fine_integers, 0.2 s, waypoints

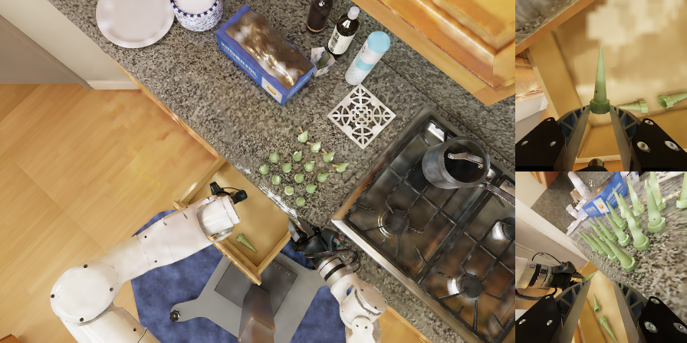R 432 137 60, 37 78 -51, 47 -63 -62, 39. L 380 376 -68, 14 14 -98, -54 -82 -19, 29. Camera 397 250 952, 13 7 -99, 51 -86 0
43233,13732,6032,-21621,-3542,-7127,3851,38040,37556,-6807,-28380,8591,-1334,2945

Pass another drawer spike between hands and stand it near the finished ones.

41676,16089,4715,-20842,-1549,-4238,3874,37045,32936,-3508,-29380,10801,-2683,0
